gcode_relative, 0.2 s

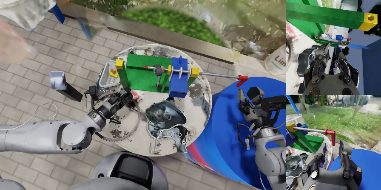R 520 -318 231, 90 42 -13, 42 -91 -4, 41. L 407 111 182, 89 -42 -19, 22 2 98, 16. Camera 233 -4 805, 27 8 -96, 28 -96 0

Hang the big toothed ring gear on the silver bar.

T1 G91 G1 X0.0 Y0.0 Z0.0 A0.0 B0.0 C0.0 S41.3
T2 G91 G1 X-13.5 Y19.2 Z-11.1 A-0.4 B-0.2 C-4.4 S17.0
